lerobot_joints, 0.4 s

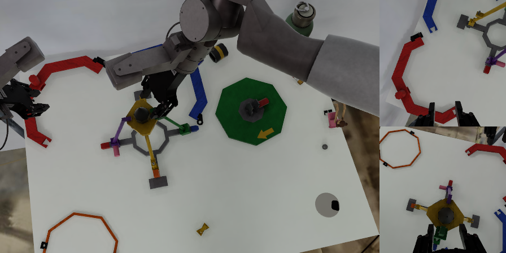R joints 104 17 -108 -69 55 23 64, 459 51 219, -13 48 -87, 97 25 0, 43. L joints -109 53 123 -74 -53 24 -55, 541 293 161, 22 -38 -90, -92 -40 -6, 33. Camera 156 33 960, 31 -6 -95, -21 -98 0
{"right_j1.pos": 103.8, "right_j2.pos": 17.2, "right_j3.pos": -108.4, "right_j4.pos": -69.1, "right_j5.pos": 54.7, "right_j6.pos": 22.8, "right_j7.pos": 64.0, "right_grip.pos": 61, "left_j1.pos": -109.0, "left_j2.pos": 53.4, "left_j3.pos": 123.4, "left_j4.pos": -73.8, "left_j5.pos": -52.6, "left_j6.pos": 24.1, "left_j7.pos": -55.2, "left_grip.pos": 47}

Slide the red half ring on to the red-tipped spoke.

{"right_j1.pos": 103.8, "right_j2.pos": 17.2, "right_j3.pos": -108.4, "right_j4.pos": -69.1, "right_j5.pos": 54.7, "right_j6.pos": 22.8, "right_j7.pos": 64.0, "right_grip.pos": 62, "left_j1.pos": -102.7, "left_j2.pos": 51.8, "left_j3.pos": 121.4, "left_j4.pos": -67.5, "left_j5.pos": -58.2, "left_j6.pos": 25.3, "left_j7.pos": -46.5, "left_grip.pos": 48}
